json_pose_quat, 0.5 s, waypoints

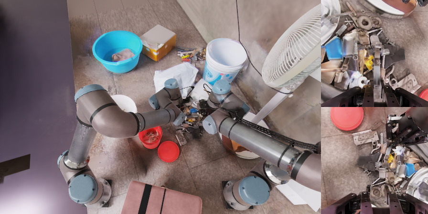R 406 -243 144, 0 -1 -100, 98 17 0, 31. L 437 -110 40, -30 -30 -91, -95 7 29, 15. Camera -94 37 1086, 52 0 -85, 1 -100 0
{"right": {"position": [0.406, -0.243, 0.144], "rotation": [0.002, 0.642, 0.766, -0.003], "gripper": 0.031}, "left": {"position": [0.437, -0.110, 0.040], "rotation": [0.217, 0.681, -0.699, 0.002], "gripper": 0.015}}

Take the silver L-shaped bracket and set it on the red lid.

{"right": {"position": [0.396, -0.192, 0.155], "rotation": [-0.121, 0.636, 0.755, 0.102], "gripper": 0.032}, "left": {"position": [0.400, -0.087, 0.104], "rotation": [0.150, 0.731, -0.661, 0.082], "gripper": 0.000}}
